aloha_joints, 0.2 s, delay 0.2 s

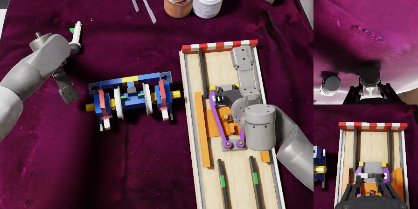R joints 40 46 -57 -106 99 41 -55, 503 -146 127, 60 13 -79, 21 -98 0, 29. L joints -77 28 113 -46 31 -18 -45, 615 345 18, 35 24 -91, -55 84 0, 23. Camera 126 13 1113, 32 2 -95, 6 -100 0
[-1.339, 0.494, 1.969, -0.808, 0.545, -0.306, -0.785, 0.32, 0.705, 0.804, -0.995, -1.852, 1.728, 0.712, -0.963, 0.41]

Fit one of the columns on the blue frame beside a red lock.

[-1.364, 0.519, 1.959, -0.846, 0.528, -0.311, -0.809, 0.00, 0.705, 0.804, -0.995, -1.852, 1.728, 0.712, -0.963, 0.41]
